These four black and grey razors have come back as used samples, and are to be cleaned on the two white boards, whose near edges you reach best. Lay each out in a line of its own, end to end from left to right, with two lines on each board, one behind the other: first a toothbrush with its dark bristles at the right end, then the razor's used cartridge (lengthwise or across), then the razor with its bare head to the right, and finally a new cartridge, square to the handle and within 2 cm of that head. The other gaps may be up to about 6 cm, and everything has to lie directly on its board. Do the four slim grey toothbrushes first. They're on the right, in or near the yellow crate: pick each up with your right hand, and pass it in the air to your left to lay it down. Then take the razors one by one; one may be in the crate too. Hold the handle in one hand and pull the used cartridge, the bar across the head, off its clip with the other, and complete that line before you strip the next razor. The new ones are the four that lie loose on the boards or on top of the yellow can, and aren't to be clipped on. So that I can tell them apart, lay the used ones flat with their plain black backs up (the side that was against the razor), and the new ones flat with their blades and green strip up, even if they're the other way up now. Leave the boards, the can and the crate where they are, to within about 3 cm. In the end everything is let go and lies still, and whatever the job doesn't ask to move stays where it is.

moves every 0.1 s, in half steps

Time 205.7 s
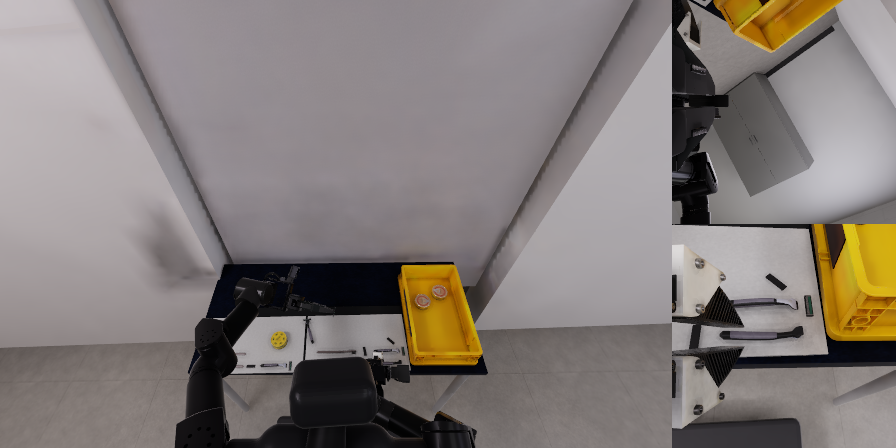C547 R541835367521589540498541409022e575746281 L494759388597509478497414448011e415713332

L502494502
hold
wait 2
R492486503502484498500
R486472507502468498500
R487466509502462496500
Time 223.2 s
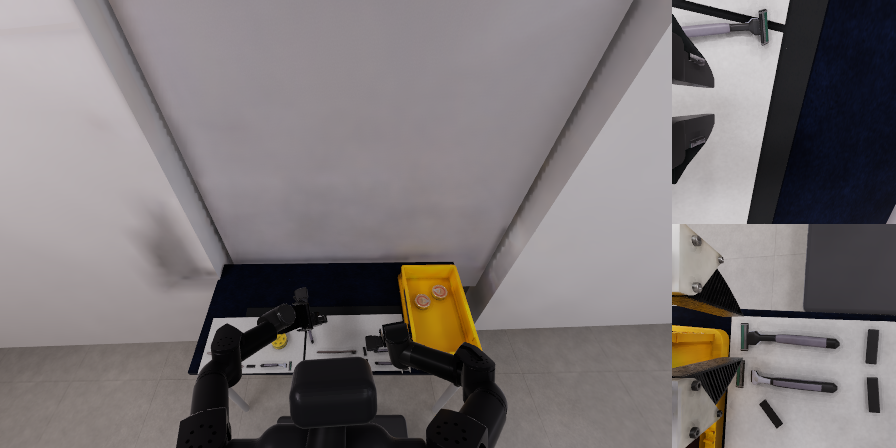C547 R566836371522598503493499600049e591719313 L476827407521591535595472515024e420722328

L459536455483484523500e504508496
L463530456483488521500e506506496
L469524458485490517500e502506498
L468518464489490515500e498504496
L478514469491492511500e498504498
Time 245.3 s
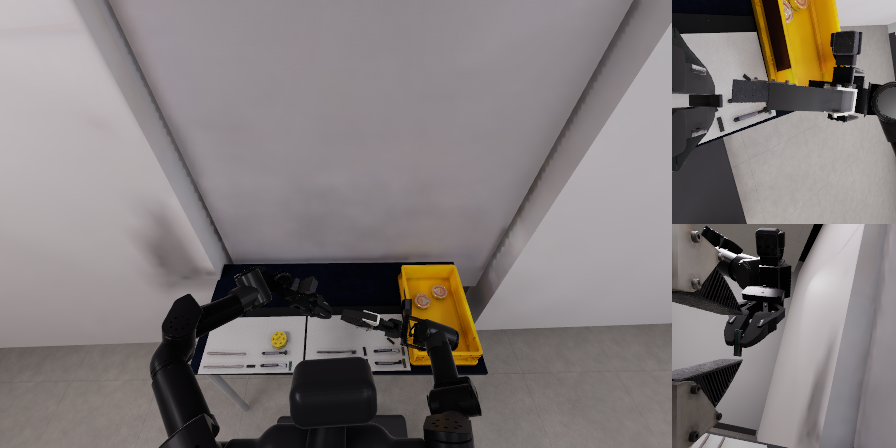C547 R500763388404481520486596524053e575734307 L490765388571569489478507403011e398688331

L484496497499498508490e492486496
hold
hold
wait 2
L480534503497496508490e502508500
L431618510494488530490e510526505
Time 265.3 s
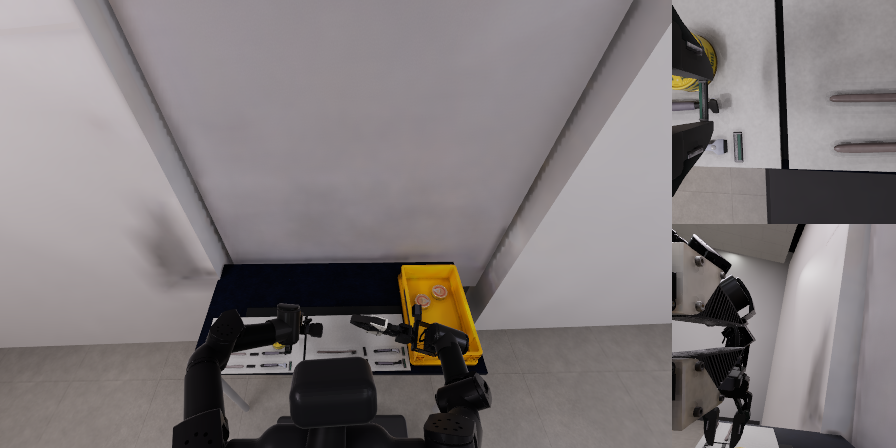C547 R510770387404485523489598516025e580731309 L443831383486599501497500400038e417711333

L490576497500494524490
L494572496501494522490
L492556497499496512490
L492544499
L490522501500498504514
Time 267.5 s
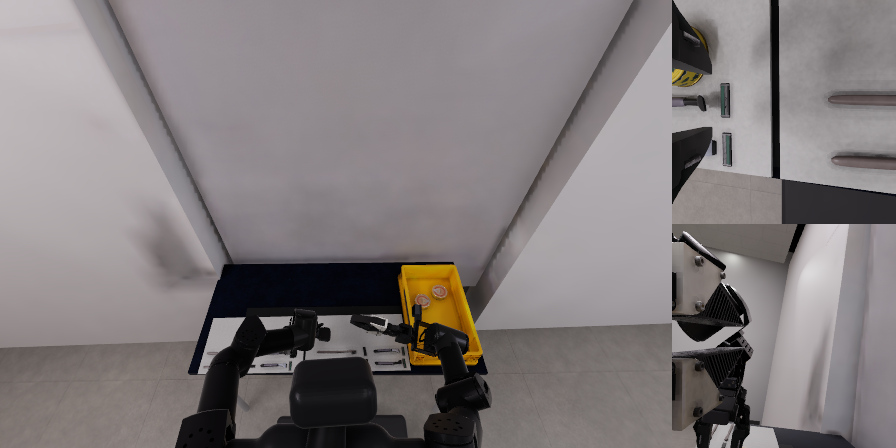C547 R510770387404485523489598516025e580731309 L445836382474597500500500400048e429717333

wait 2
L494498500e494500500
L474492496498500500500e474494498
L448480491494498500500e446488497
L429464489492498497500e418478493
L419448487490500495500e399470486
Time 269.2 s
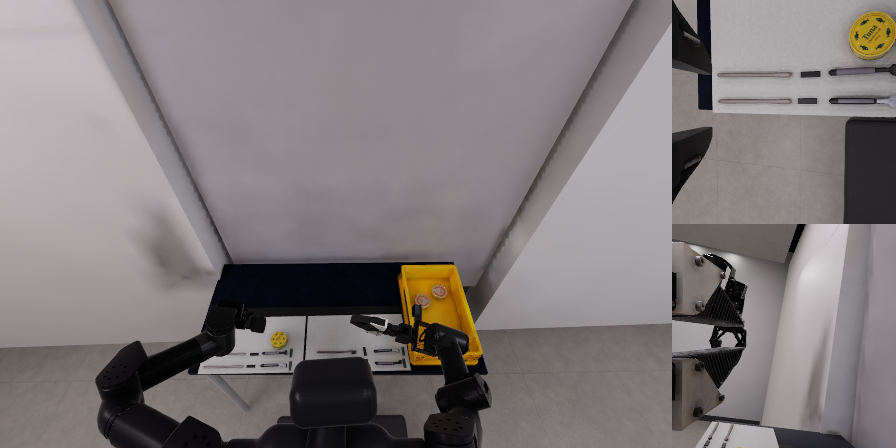C547 R510770387404485523489598516025e580731309 L391784368474597499500499400048e371694302

L496484496e491494487
L502496500
hold
hold
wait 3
R520494499502502500500e517502487
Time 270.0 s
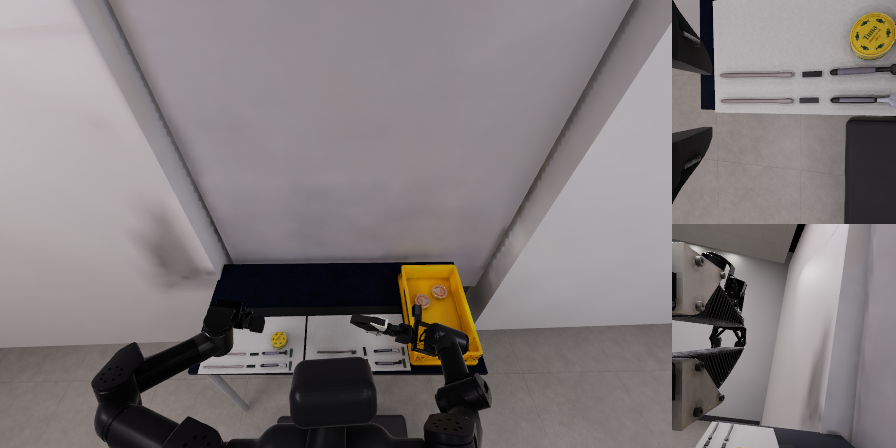C547 R510769387404485523488598516025e582730307 L391783368474597499500499400048e371693301

R565474490502506500500e550496465
R612452471502508498500e592486436
R636438444502504496500e615468419
R625434424500498494500e615452417
R591442420497494492500e595446430
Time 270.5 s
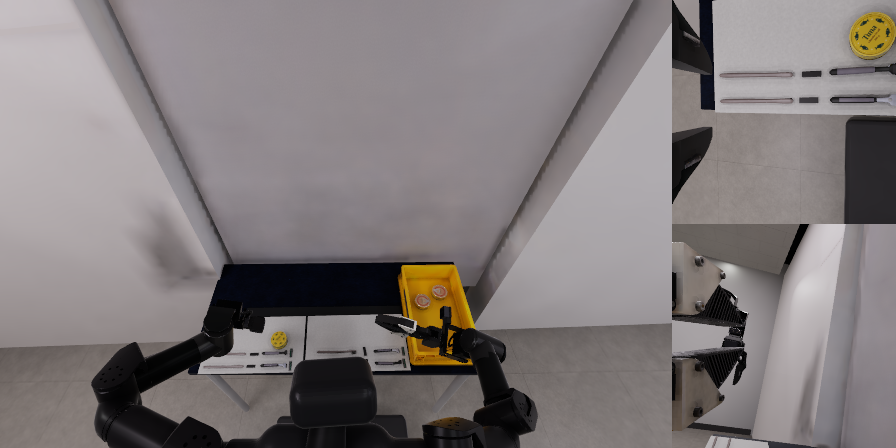C547 R534752377405482526487597519025e601725294 L391783368474597499500499400048e371694301

R552464437496492494500e561458452
R524490467498496496500e527478480
R505502488
R498504496
hold
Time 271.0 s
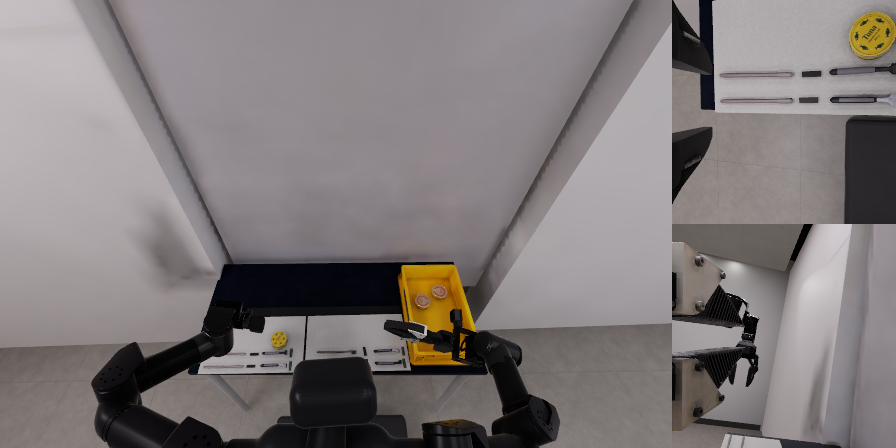C547 R539749371404485524488598517025e608721288 L391783368474597499500499400048e371694301

hold
hold
hold
hold
hold
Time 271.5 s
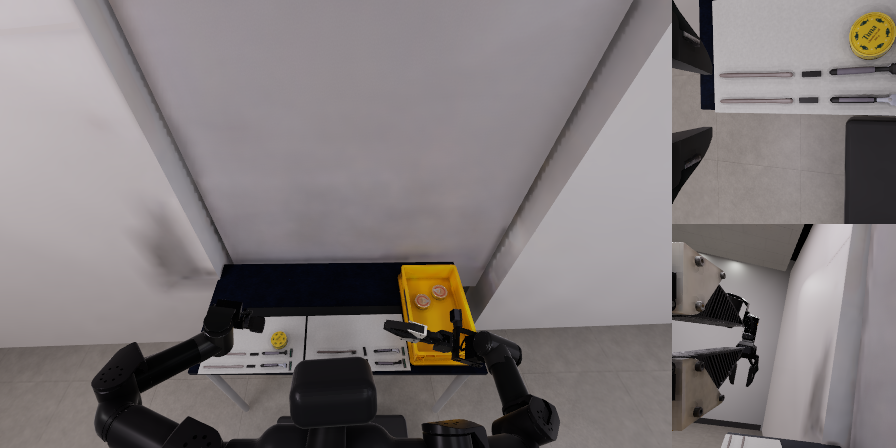C547 R539749371404485524488598517025e608720288 L391783368474597499500499400048e371694301

hold
hold
hold
hold
hold
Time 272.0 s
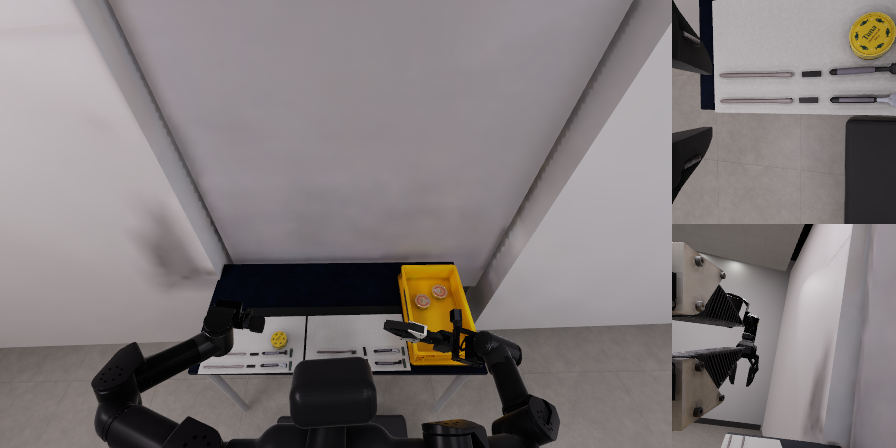C547 R539749371404485524489598517025e608720288 L391783368474597499500499400048e371694301

done
